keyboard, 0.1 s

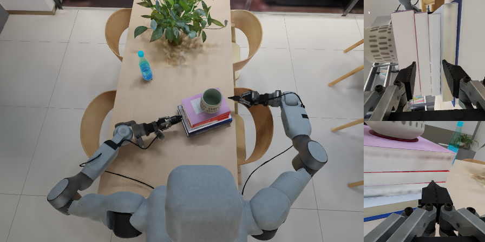R 235 1037 565, -99 11 13, 11 -21 97, 0. L -24 1047 453, 93 7 35, -7 100 -2, 36. Camera 1141, -1 92 39, 100 1 0

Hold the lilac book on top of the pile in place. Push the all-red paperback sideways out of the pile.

R> a7 f2 s3 L> d4 w2 x1
